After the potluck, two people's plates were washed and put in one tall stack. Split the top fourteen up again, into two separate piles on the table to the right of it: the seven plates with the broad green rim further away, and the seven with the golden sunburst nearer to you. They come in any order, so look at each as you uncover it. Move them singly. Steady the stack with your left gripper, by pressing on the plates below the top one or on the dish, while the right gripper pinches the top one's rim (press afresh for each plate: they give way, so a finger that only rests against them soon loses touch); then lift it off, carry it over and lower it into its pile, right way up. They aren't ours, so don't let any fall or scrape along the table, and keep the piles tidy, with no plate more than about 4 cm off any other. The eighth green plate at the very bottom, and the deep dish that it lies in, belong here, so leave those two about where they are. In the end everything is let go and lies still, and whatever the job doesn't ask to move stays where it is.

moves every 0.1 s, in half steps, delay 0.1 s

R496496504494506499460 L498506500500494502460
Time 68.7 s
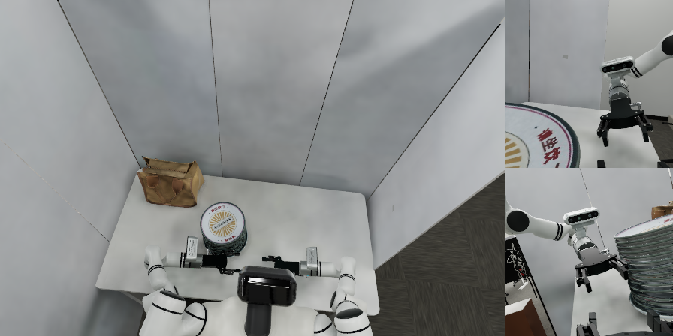C558 R517816332401514508512528595062e580772287 L493813335597522502503495400062e435770292

R495490509488510497460 L496514500500488502460
R485482509476520498464 L494528501498476502460
R482476518468528497483 L492536501498468504475
R476470522461534496494 L490546499499460506488
R477466528457538494500 L488552499497454506500e534510394
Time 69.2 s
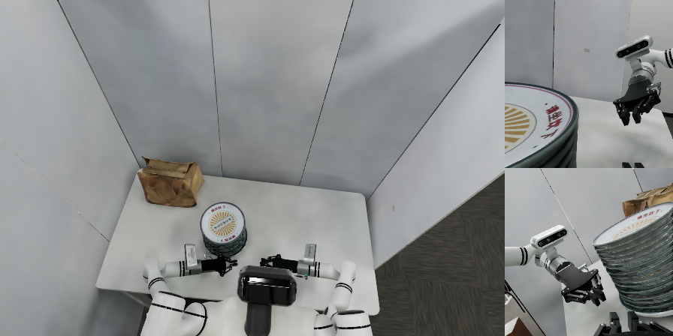C558 R514811337406524523532551580014e573776273 L490820337593527524526497404003e440773279

R485464534457542494500 L488552499496452504500e511496378
R487468533455542492500 L478550504499448506500
R485468534455542492500 L471554511499448508500
R487470533457540490500 L473552513497448506500
R485472536457538490500e512500525 L474546521496454504500
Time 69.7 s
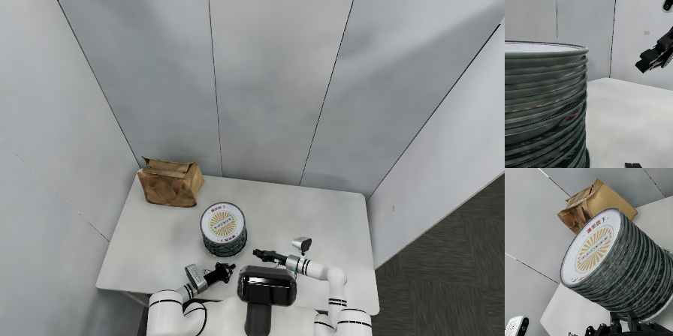C558 R508802345420544541558575532014e572777263 L488833338573532560564499423003e444771257

R481470536459538488500 L474540525496462504500
R477472536460536486500 L482528526498480502500
R469472535459534490500e502484626 L486518521498492500500
R467476533463530489500e493470635 L494508519e471502515
R469484531465528487500 L499504512e469498509
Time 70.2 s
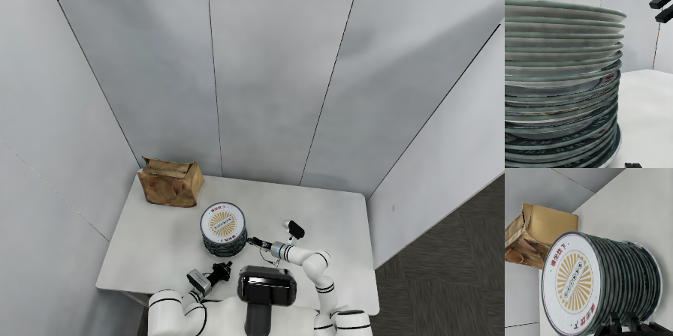C558 R502796354440568542565572475014e572774282 L485840344562534571576500434003e444770253

R472488523475520490500 L491504507
R469490513484512496500e482464566 L496502502
R483496510492506499500e504476542
R493498509 Le480496500
R499500506 Le480496500
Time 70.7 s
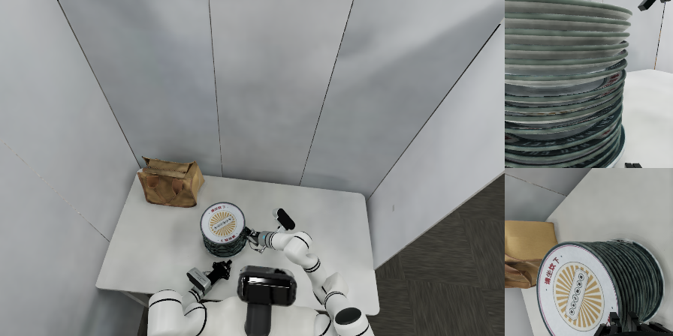C558 R497795358447576538563565458014e568767299 L485840344562534571575500434003e441770253

Re507494509 L492502501
Re507494509
L506498497
L504500498
hold
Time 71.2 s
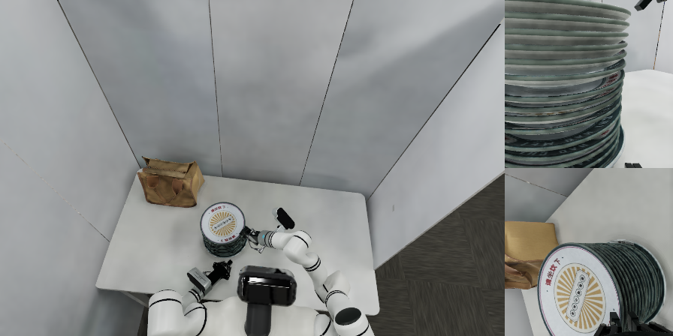C558 R497795358448576538563565458014e570767300 L484840344561534571576500435003e439770253

hold
hold
hold
L500500504
L499500506
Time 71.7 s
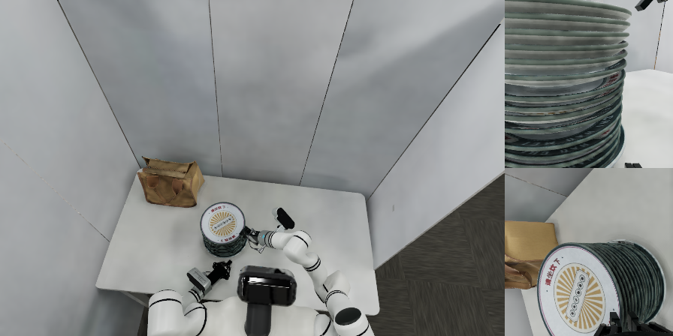C558 R497795358448576538563565458014e570767300 L484840345561534571576500435003e438770254

L499500506
L497500508
L497500508e479498508
L497500508e475496508
L491502509
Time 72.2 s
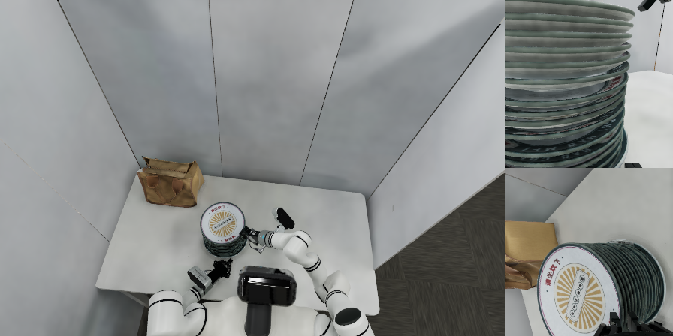C558 R497795358448576538563565458014e570767300 L484840346561534571576500435003e436770255

L495502509
L500500500
L500500500
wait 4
R491516507
R481532514 L498500502
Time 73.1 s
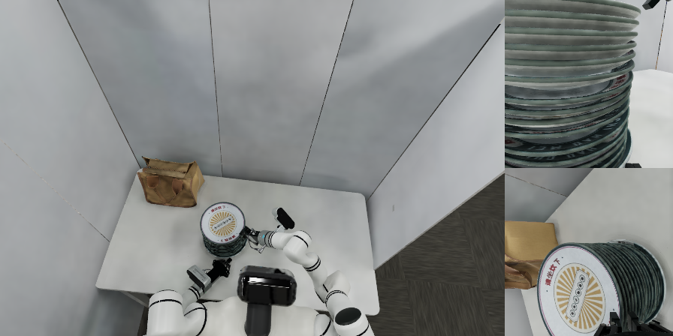C558 R496796359448576538564565458014e570766301 L483840347561534571576500435002e435770256

R483528512e511494509
R489516507e522488516
R501506510502500498485 Le484496505
R501504506500502498485 Le482496506
R500502500500500498492e522486516 L496500502
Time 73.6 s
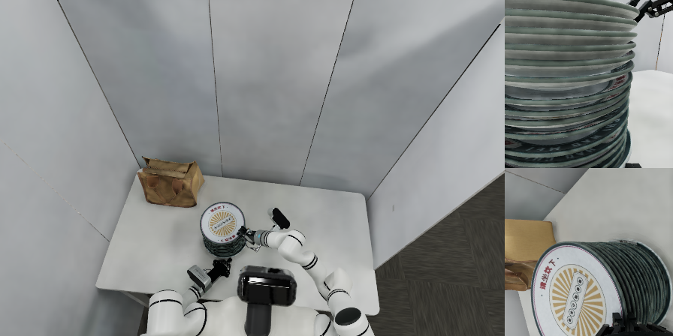C558 R493800361448576538563565458008e573765302 L484840347562534571576500435002e434769256

R502504500500500500492e530482521
R510496499500500498492
R512486495 L500500502500500500505
R515484491e529482513 L500500500500500500505
R519484488e539482510 L500500500500500500505
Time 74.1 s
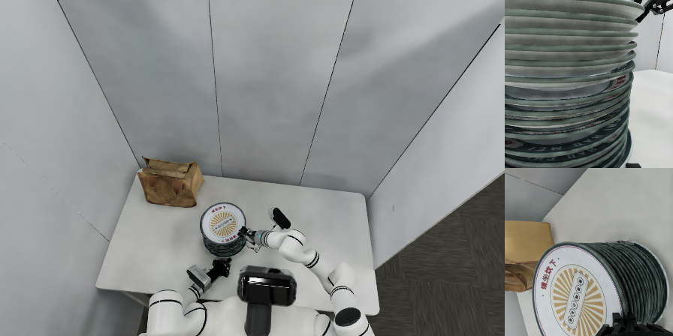C558 R495799359448577537563564456008e577762305 L483840347562534571575500434001e433769257

R523488492 L500500502500500500505e480496506
R519496492 L500500502500500500505e480496506
R510500495500500500514 L496502500500500500505
R504500498500500500512e517488506 L496502500500498500505
R500500500502500502509e520488504 L498502500500498500505
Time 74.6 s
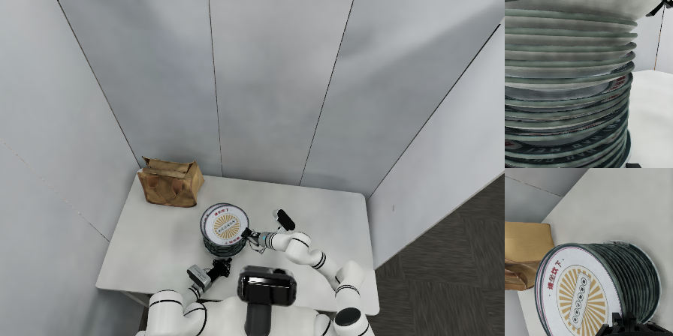C558 R498798357448577538563564456018e583761305 L484840347562534571575500434001e431769257

R498496504504498504500 L498502500498500500505
R497502506509500513500 L498500500498500500505e484496503
R493506507516500525500 L498502500500500502505
R493510507519500528500 L498502500500500500505
R493508509519502528500 L500500500500500500505
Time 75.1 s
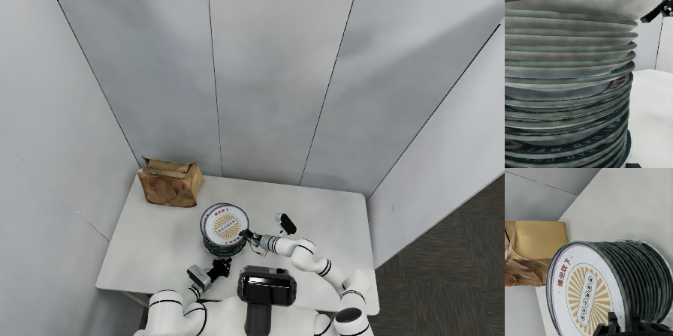C558 R496798358437564545554577466018e588764298 L484840347562534571575500434001e430768257

R499506506509504515481 L500500500500500500505
R506504503500504504481e511498493 L500502500500500500505
R500496500500500502491e511492509 L500500500500500500505
R500492502502498500492 L500500500500500500505
R500476502500500500492 L500502500500500500505e486496505
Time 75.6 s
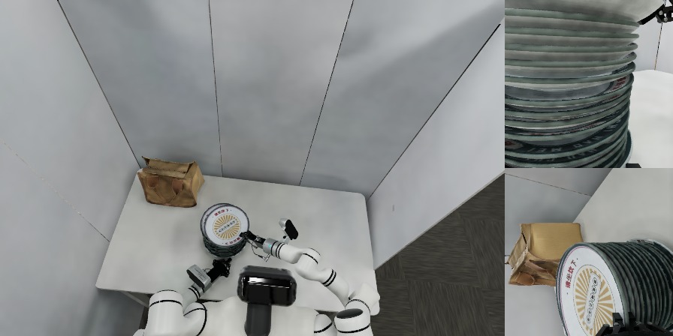C558 R496799359434558548549582469008e592767290 L484840347562534571575500434001e430768258

R498460502 L500500500500500500505e484496505
R494468503 L498500500498500500505
R494484501 L498500500500500500505
R498492500 L500500500500500500505
R496492500 L500500500500500500505
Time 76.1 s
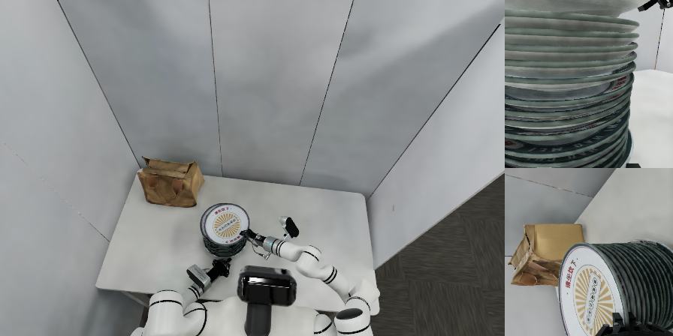C558 R496795359434559547549581468008e592766292 L483840347562534571575500434000e428768258

R496492502 L500500500500500500505
R496490502 L502500500500500500505
R496492500 L502500500500500500505
R498496500 L500500500500500500505
L500500500500500500505
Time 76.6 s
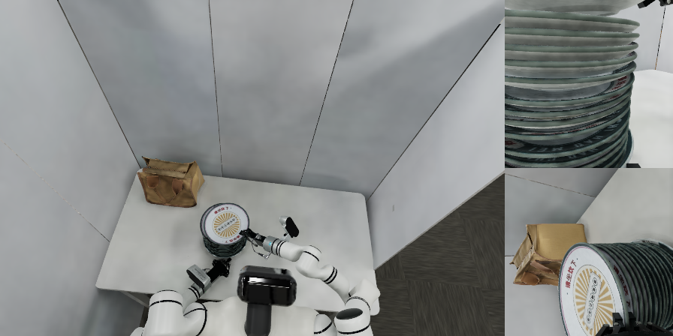C558 R496794359434558548548582468008e593765292 L483840347562534571575500434000e428768258

L502500500500500500505
L502500500500500500505
L500500500500500500505
R511482493 L500500500500500500505
R525464486 L502500500500500500505
R556468473502502500492 L502500496500500500505
R582482458502506500492 L501500494500500500505
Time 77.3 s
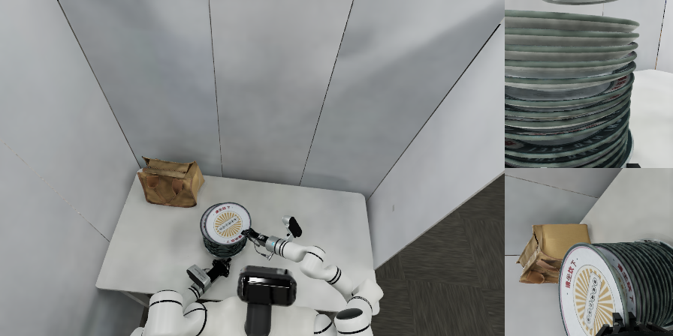C558 R500788356433556548547583469008e598764288 L483840347562534571575500434000e428768258

R601500468500508500492e566492413 L503500492498500500505
R607506482500508500492e564482408 L507500489500500500505
R607516480498510500492 L505502489500502500505
R602522472498508500492 L505502491500502498505e490498505
R598538449498508500492 L505500493500502500505
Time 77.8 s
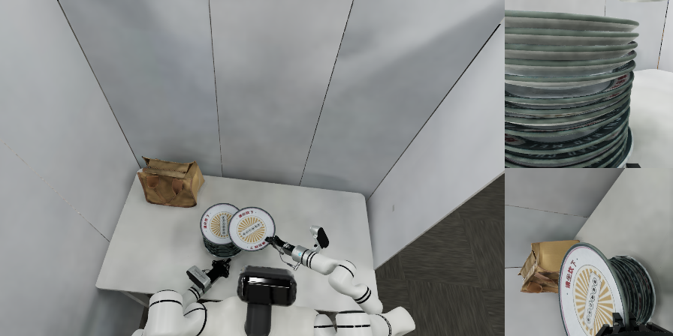C558 R525789349435555553545584468008e612758265 L483841346561534572576500435000e428768257

R594550429498510502492e524446351 L506500495500502500505
R585568418494510503492e505444357 L505500493500502500505
R577576422494512505492 L505500493500502500505
R569584439494512505492 L506498495500502500505
R567586460493512507492 L502500498500502500505
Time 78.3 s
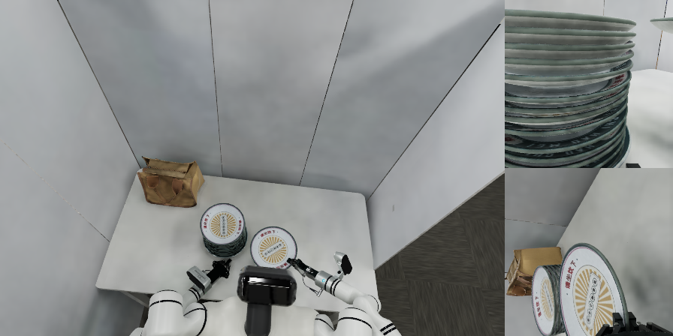C558 R546806331438554557543584467008e614748237 L484840346561534571576500435000e427768258

R555586469495510507492 L500502498500500500505
R545584468497510508492 L502500500500500500505
R535584469497510510492 L502498500500500500505
R534586473499508510492 L500500500500500500505
R518572482499504508492 L498502498498500500505e489498507
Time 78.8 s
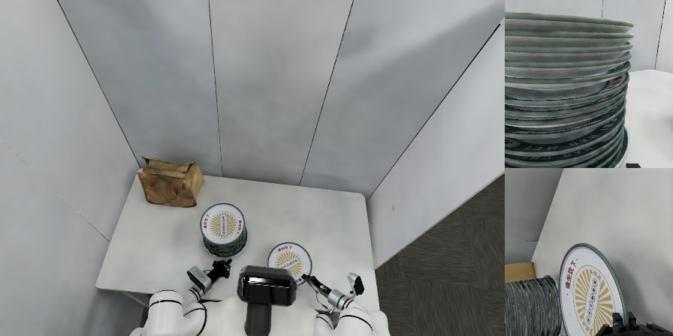C558 R562831323442554561540584463008e603754230 L484840346561534571576500435000e427767258

R503560492499502508492 L500500500500500500505e489498507
R494540499501498506492 L498498504500500500505
R492528501 L502500498500500500505
R488508503 L502500500500500500505
R490498501 L500500500500500500505
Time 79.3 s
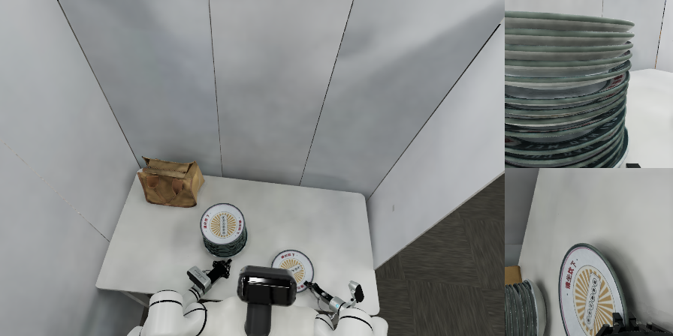C558 R564843322442554561538584462008e598761235 L484840346561534571576500435000e426767258

R492494501 L500500500500500500505
R494494501 L500502500500500500505
R494494501 L500502500500500500505
R496496500 L500500500500500500505
L502498500500500500505
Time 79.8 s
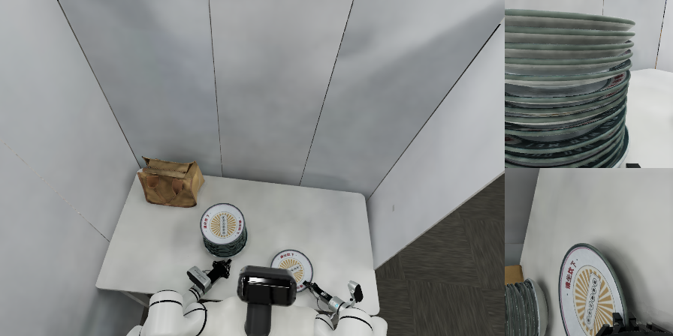C558 R563842322441553561537585462008e598761235 L484841346561535571576500435000e426767259

L500498500500500500505
L498502498500500500505
R498506500 L498502498500500500505
R498514502 L500500502500500500505
R498514502 L500498502500500500505
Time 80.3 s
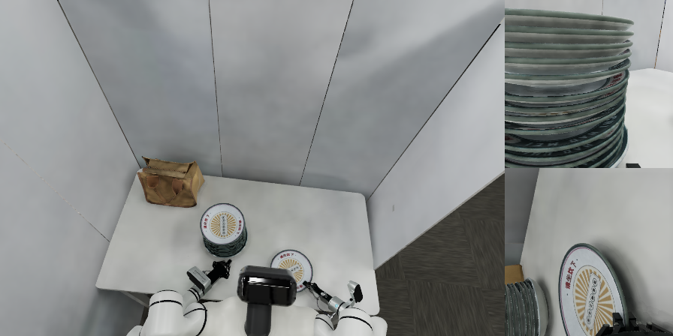C558 R563843322441553561537585462008e598762236 L484841346561535571576500435000e426767259

R496508504 L500498502500500500505
R496502502500500500514 L500500500500500500505
R498498500500500500507 L500500498500500500505
R504494496500500500511 L500500498500500500505
R509492489500500500505 L500500500500500500505
